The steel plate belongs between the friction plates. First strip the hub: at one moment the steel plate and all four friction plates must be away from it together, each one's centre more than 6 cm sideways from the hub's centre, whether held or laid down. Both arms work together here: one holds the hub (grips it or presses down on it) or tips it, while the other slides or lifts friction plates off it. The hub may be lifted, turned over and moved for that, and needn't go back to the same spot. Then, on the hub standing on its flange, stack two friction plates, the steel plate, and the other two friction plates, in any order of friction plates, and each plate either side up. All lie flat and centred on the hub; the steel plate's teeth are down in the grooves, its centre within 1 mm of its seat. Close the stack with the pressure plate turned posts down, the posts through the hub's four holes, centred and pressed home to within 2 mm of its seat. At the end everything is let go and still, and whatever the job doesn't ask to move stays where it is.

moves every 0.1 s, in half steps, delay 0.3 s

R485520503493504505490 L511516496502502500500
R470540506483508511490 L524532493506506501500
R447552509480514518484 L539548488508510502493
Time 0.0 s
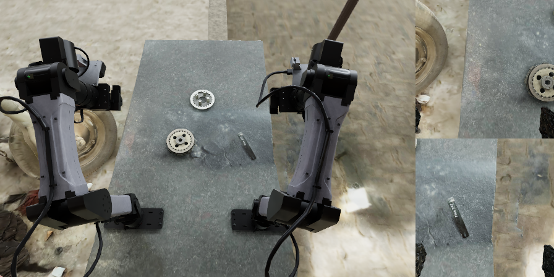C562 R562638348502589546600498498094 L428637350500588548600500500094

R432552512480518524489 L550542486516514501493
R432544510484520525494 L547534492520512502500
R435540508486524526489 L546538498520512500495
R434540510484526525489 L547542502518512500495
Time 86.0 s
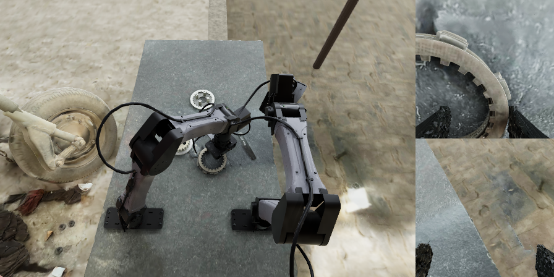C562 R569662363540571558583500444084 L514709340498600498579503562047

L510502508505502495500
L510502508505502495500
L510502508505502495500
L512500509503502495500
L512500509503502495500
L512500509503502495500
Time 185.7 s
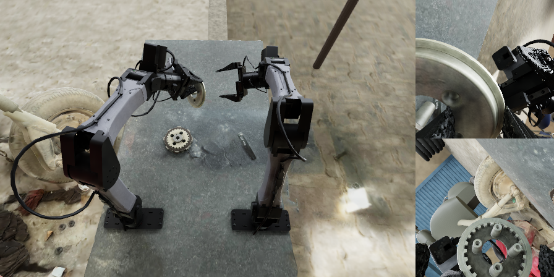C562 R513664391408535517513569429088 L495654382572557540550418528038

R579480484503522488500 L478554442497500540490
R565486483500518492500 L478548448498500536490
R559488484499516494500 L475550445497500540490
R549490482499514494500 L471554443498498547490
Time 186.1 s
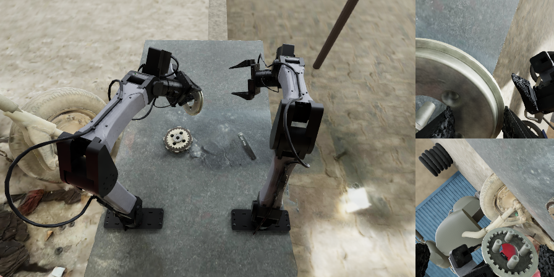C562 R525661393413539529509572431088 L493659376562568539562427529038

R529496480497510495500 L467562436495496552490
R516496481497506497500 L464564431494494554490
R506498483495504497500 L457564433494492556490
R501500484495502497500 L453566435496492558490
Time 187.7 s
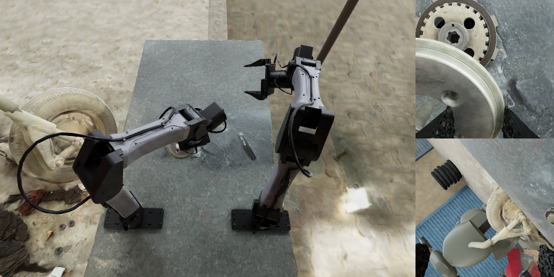C562 R536659392417541538505573432088 L487687344485593533595504532038

R501500486 L484528507494498511490
R501500486 L489524512492500507490
R501502486 L490522518493500505490
R501502486 L488520516493500505490
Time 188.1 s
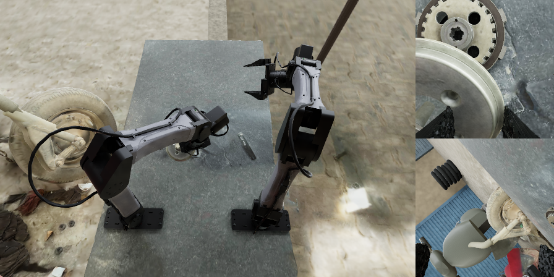C562 R536658392417541538505573432088 L486691343480593530594510532038

R501502488 L487518514494500507490
R501500488 L483518511494500509490
R503500488 L481516514494498509490
R503500488 L479516514494498509490
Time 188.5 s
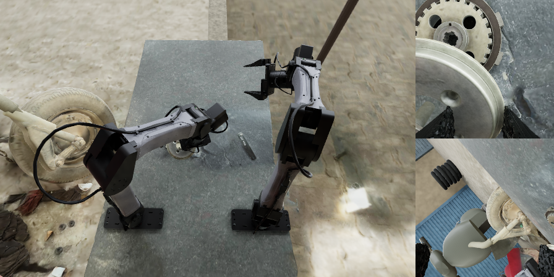C562 R536659392417541538505573432088 L487692346481594528594509533038

R503500488 L481516510494498509490
R503500488 L486516507494500509490
R501500488 L487516503496502509490
R501500488 L485516501496500509490
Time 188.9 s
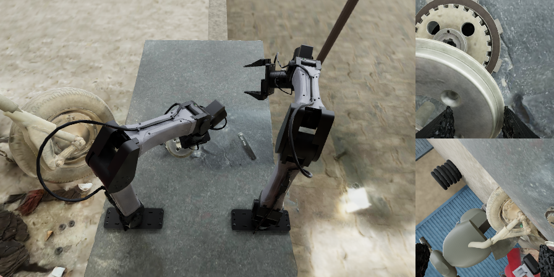C562 R536659392417541538505573432088 L486693348481594527594509534038

R502500490 L484516499496500509490
R501502494 L482516498496500509490
R501502494 L482516498496500509490
R501502494 L482516498496500509490
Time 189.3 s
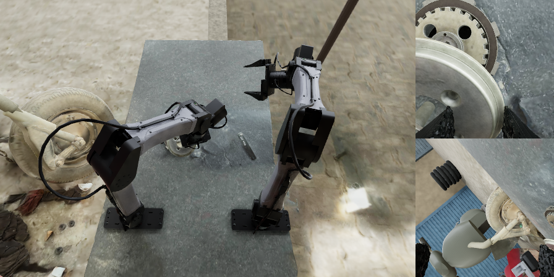C562 R536658391417541538505573432088 L487693349481594527594509534038

R501502494 L482516498496500509490
R501502494 L482516498496500509490
R501502494 L482514496496500509490
R501502496 L484514497496500509490
L484514497496500509490
L484512497496500509490
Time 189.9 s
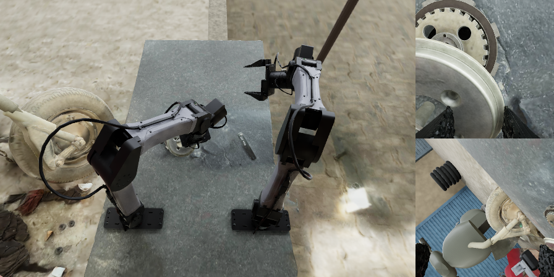C562 R536658391417542538505572431088 L487693349481594527594509534038

L484512497496500509490
L484512497496500507490
L484510497496500507490
L484510497496500507490
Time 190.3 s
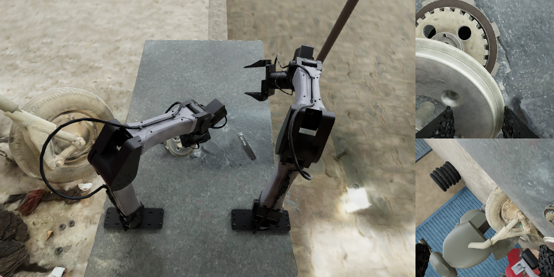C562 R536658391418542538505572431088 L487693349481594527594509533038

L484510497496500507490
L484510497496500507490
L484510497496500507490
L484510497496500507490
L485510495496500507490
L487510495496498507490
L487510495496500507490
L487510493496500507490
L487508493496500507490
L489506496499500506490
L489506494499500506490
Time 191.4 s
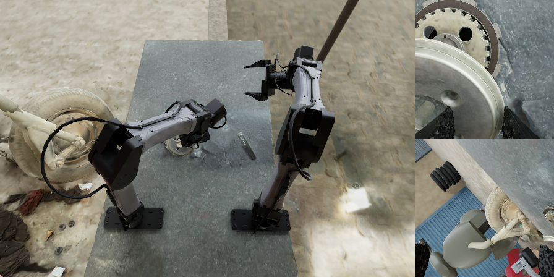C562 R536658391418542538505572431088 L486694349481594526594510533038

L489506494499500506490
L487506495499500506490
L487508493499500506490
L489508494499500506490
L489508494497500505490
L489506496499498506490
L487506493499498506490
L489506494499500506490
L489506494499500506490
L487508493498500508490
L487506495498498508490
L487506495498498508490
L487506493498498508490
L487506495498498508490
L487506495498498508490
L487506495498498508490
L487506493499500506490
L487504495499498506490
L487504495499500506490
L487504495499500506490
L487504495499500506490
L487504495499500506490
L487504495499500506490
L487504493499500506490
L489504494499500506490
L489506494497500505490
L491504494
L491504494
L491504494
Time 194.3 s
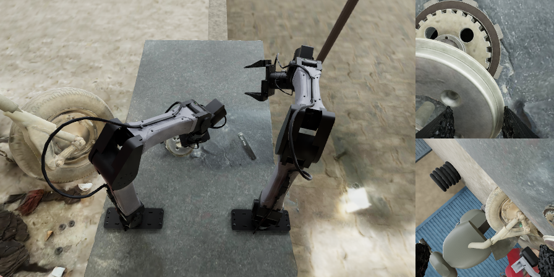C562 R536658391418542538505572431088 L486694350479594526594511533038

L491504492
L491504492
L491504494
L491504494
L493504494
L493504494
L493504494
L497506497498500502490
L502508500498500498490
L507510504499500496490
L511510506499500494490
L510512510497500493490
L509514514497500493490
L509512516498500491490
L512510519498502491490
L514508519500502490490
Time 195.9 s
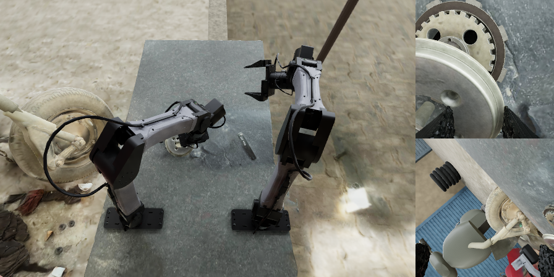C562 R536658391418542538505572431088 L484695350478594525593513534038

L516508520500502490490
L518508522500500490490
L517508524498500489490
L518506522500500490490
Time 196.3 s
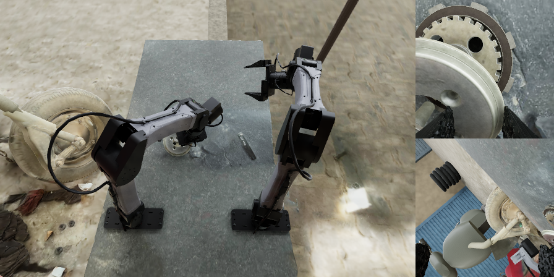C562 R536658391418542538505572431088 L482697352477595523593515534038

L517508524498500489490
L515510526498500489490
L514512528498500489490
L500500500500500500490
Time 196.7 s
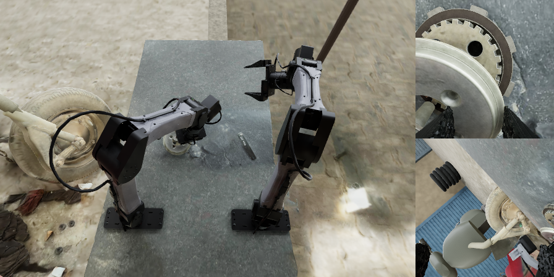C562 R536658391418542538505572431088 L482698353477595522593515534038

L500500500
hold
hold
L505496503502500498490
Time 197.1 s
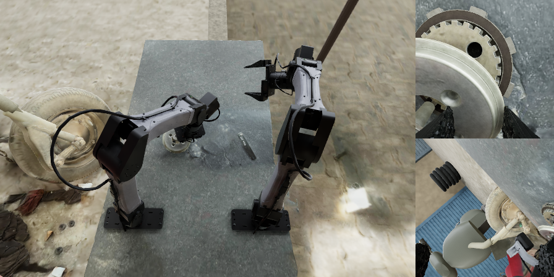C562 R536658391418542538505572431088 L481698355478595521593514534038

L509492508
L510490510503500497490
L510488512
L509488514
L507490514
L507490514
L508490512
L508490512
L508490512
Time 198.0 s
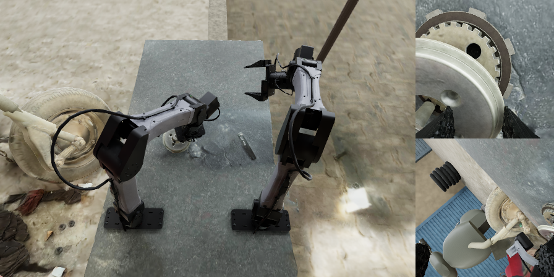C562 R536658391418542538505572431088 L481698355478595521593514534038

L508490512
L506490510
L505494503
hold
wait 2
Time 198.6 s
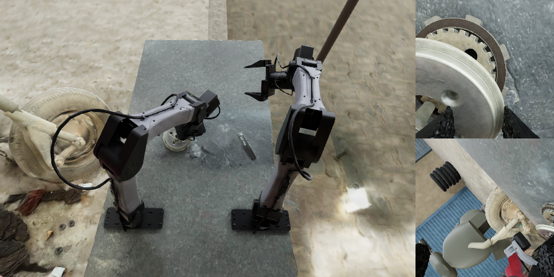C562 R536658391418542538505572431088 L482697357479595522593513534038

L502500502498502498490
L499502506497504497490
L497502512
L499504514495502495490
L501504513495502495490
L504504509495502495490
L507504506495502495490
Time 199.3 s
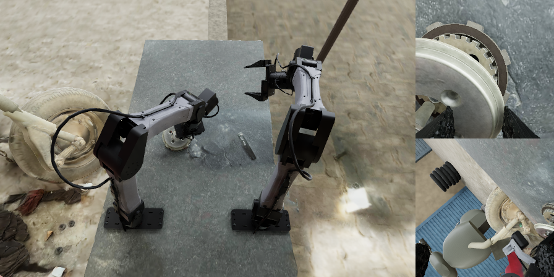C562 R536658391418542538505572431088 L481697358479595522593514533038

L507504504495502495490
L506504499495502495490
L505504497497500495490
L505504495
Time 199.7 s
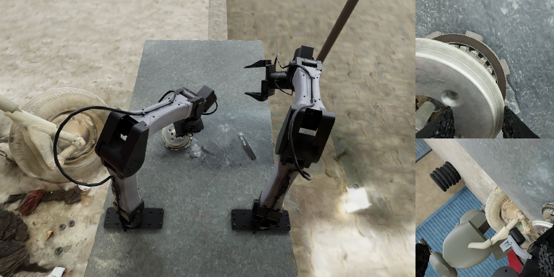C562 R536658391418542538505572431088 L480697360479596521594513533038

L507506495
L507508495497500497490
L507510495
L507512495495500497490
L505512497
L507510497
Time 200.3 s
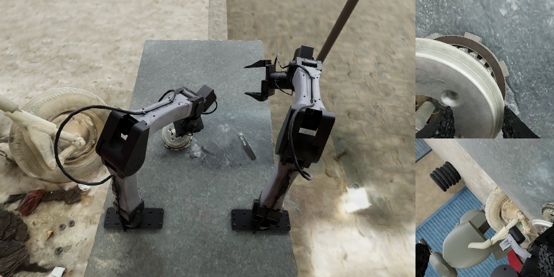C562 R536658391418542538505572431088 L480697361479596520594514532038

L507506497
L507506497
L507506497
L507506497
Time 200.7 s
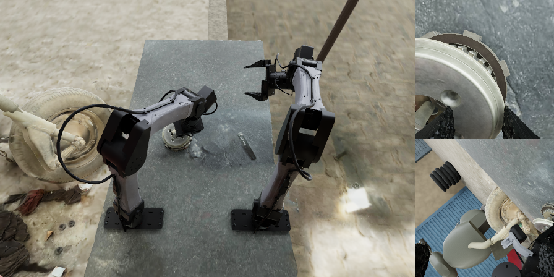C562 R536658391418542538505572431088 L480698360479596519594514532038

L507506497
L507506497
L507506497
L506506499
L504504501
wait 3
L499502496496500501490
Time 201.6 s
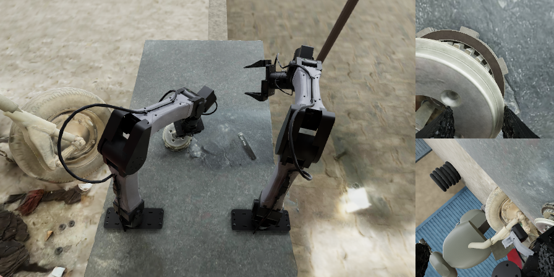C562 R536658391418542538505572431088 L481699360480596518594513532038

L496502491494500501490
L496502491490500500490
L496500491488500499490
L496500491486500499490
L496498489486500499490
L496496489486500499490
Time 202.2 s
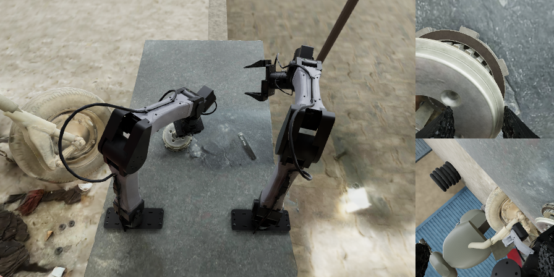C562 R536658391418542538505572431088 L481700360481597516594513532038

L496496489486500499490
L496496489484500499490
L497498487484502499490
L497498487484502499490
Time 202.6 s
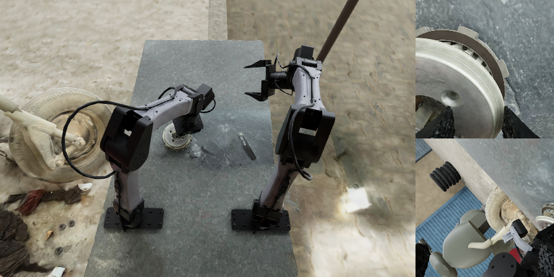C562 R536658391418542538505572431088 L481700360482598511594513532038

L497498487482502498490
L497498487482500498490
L497498487484500497490
L497498485484500499490
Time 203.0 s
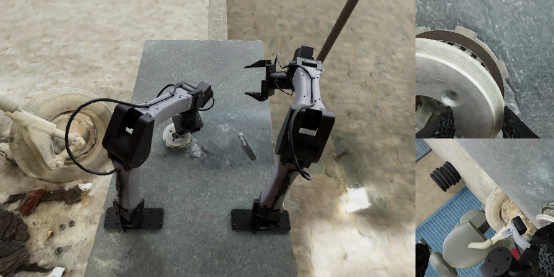C562 R536658391418542538505572431088 L481701361484599506594513531038

L497498487484500499490
L498500489486502497490
L498502489486502497490
L499502494488500497490
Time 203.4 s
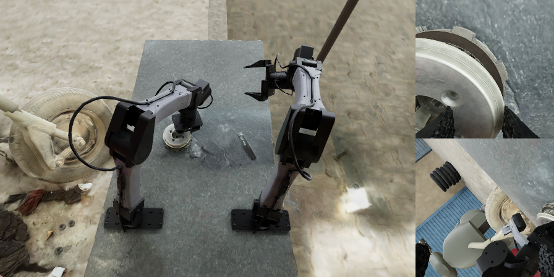C562 R536658391418542538505572431088 L481701361486599501594513531038

L501504496488500497490
L501502496490500498490
L499500494492500498490
L499496494
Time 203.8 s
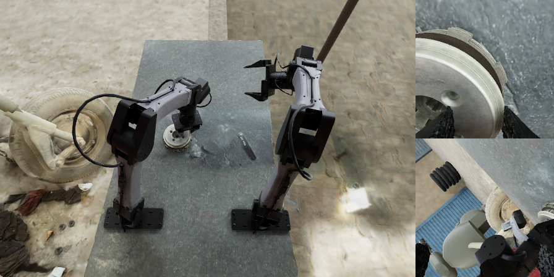C562 R536658391418542538505572431088 L481702362488599497594513530038

L499494494
L499494494
L499494494
L499494494
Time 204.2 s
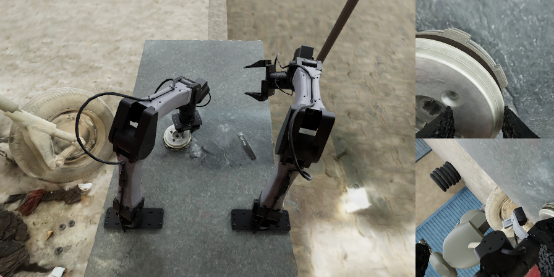C562 R536658391418542538505572431088 L481703362489599494594512530038

L499494494
L499494494
L499498494
L499500494
L497500493
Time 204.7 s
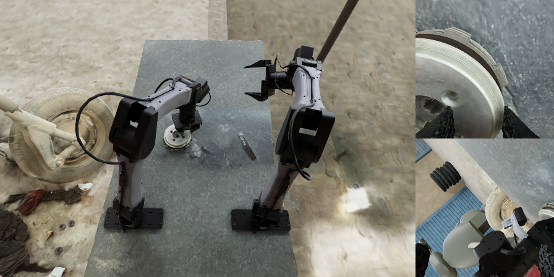C562 R536658391418542538505572431088 L481703362489599494595512530038

L497500493
L497500493
L497500493
L497500493
L497500493
L497500495
L499500496
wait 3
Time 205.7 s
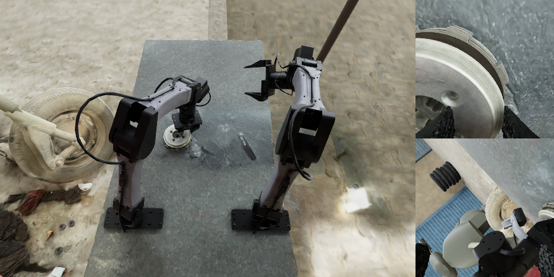C562 R536658391418542538505572431088 L481703361489599493595513530038

L498500498500500500514
hold
L500500498500500500506
hold
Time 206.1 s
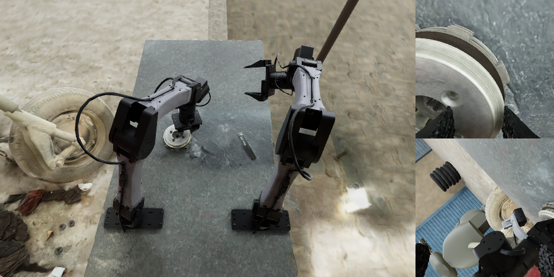C562 R536658391418542538505572431088 L481702361489599493595513530039

hold
hold
L502494502
L502488502504500499500
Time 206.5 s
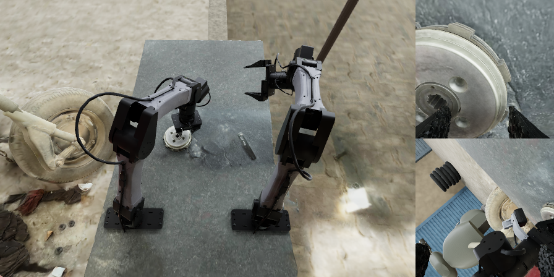C562 R536658391418542538505572431088 L481702361489599492594513530047

L503484505
L503478505507500497500
L503474505507500495500
L503480507510502494500
L503484507512502490500
L497484505513502488500
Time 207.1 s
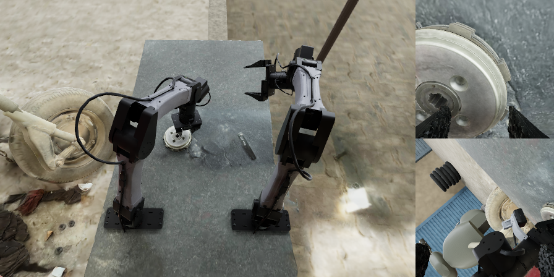C562 R536658391418542538505572431088 L481702361488599492594513530047

L491484504515500487500
L492484509515500487500
L492486510515500487500
L494488511515502487500
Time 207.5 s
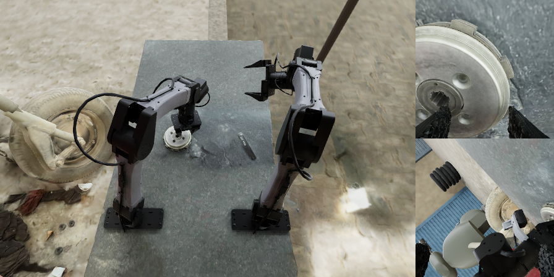C562 R536658391418542538505572431088 L480702360490599492595512529047

L494490509515502489500
L492488509515502487500
L492488509517500487500
L492488509517500487500
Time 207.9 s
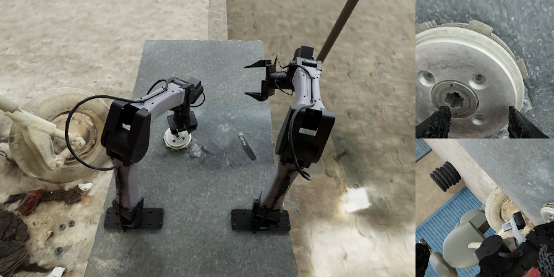C562 R536658391418542538505572431088 L477702359492599493595509530047

L494488511517500487500
L494488511517500487500
L492488510515500487500
L492490509515500489500
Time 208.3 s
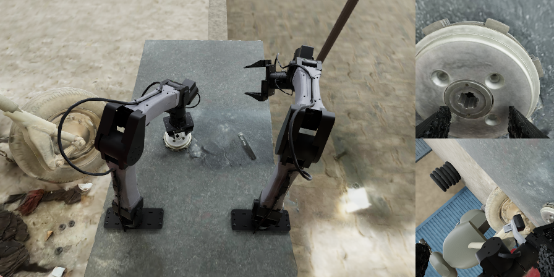C562 R536658391418542538505572431088 L475702358495600495595506530047

L494492509515500489500
L498500510514500493500
L502504511511500494500
L505506513510502494500
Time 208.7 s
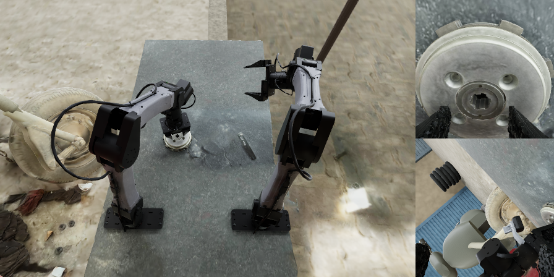C562 R536658391418542538505572431088 L472702357498600496595503531047

L504510511509502496500
L504514509507500495500
L502516509507500497500
L502520509507500497500
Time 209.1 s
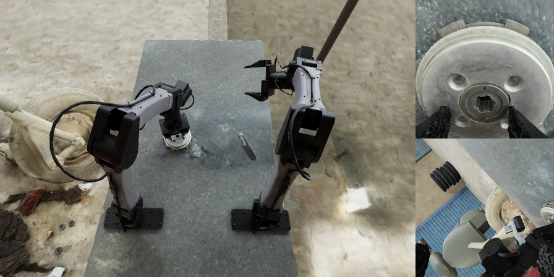C562 R536658391418542538505572431088 L472703357499600497595502531047

L503524507507500497500
L501526506507500497500
L501528504
L500500500500500500500
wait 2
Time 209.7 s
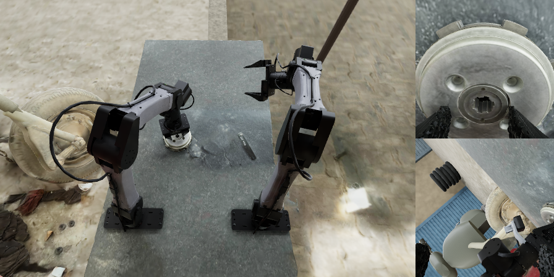C562 R536658391418542538505572431088 L472703357499600497595502531047

L501502504
L501502504
L501502504
L505482503506502499500
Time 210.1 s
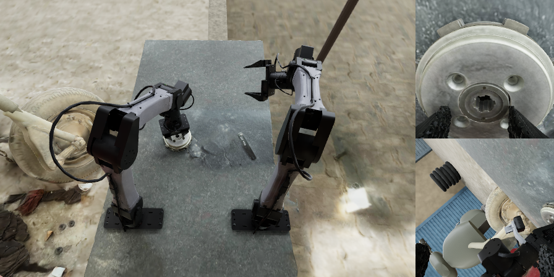C562 R536658391418542538505572431088 L472703357499600497595502531047

L509464504509502498500
L504452491513500505515
L496442481519498508515
L503428478535498510525
L509424479549496511517
L503426478556492514525
L501426486562488515517
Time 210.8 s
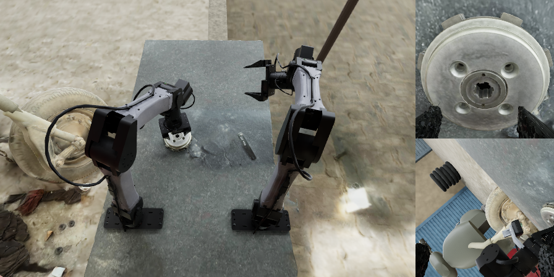C562 R536658391418542538505572431088 L472698356498600500595502530065

L501434494557488510509
L507442497552490507500
L502462509538490502500
L499478514529490500500
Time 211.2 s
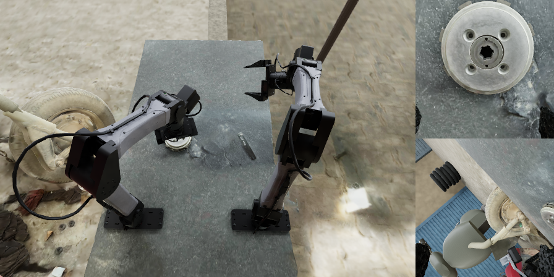C562 R536658391418542538505572431088 L474687349491597520596503528093

L496488520521490498500
L498490518519492496500
L501492515513494497500
L501494513507496497500
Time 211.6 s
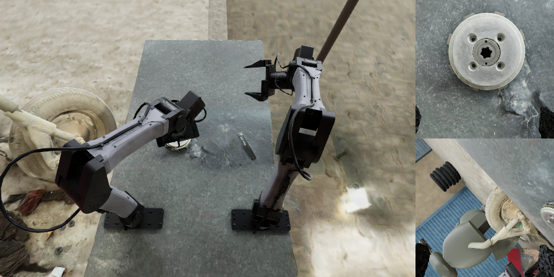C562 R536658391418542538505572431088 L475682347488594532596503529093

L501494513507496497500
L505494515507496497500
L505492513507498497500
L505492513507498495500
L505492513509498496500
L505492513509496496500
L505492513509496496500
